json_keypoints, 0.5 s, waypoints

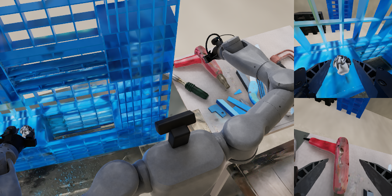R 574 -470 119, 64 -7 -77, 13 -97 20, 82. L 402 447 226, 78 -33 -53, -39 -92 0, 57. Camera -310 234 1276, 53 -21 -82, -37 -93 0
{"right": {"points": [497.7, -461.3, 211.2, 567.8, -420.4, 109.1, 581.0, -519.6, 129.5]}, "left": {"points": [308.9, 486.6, 290.1, 387.1, 411.5, 225.9, 417.2, 482.2, 225.9]}}

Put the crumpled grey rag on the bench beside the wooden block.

{"right": {"points": [497.8, -461.2, 211.3, 568.0, -420.5, 109.3, 581.0, -519.4, 129.6]}, "left": {"points": [309.5, 487.0, 287.6, 388.3, 412.4, 223.9, 418.0, 481.9, 224.1]}}
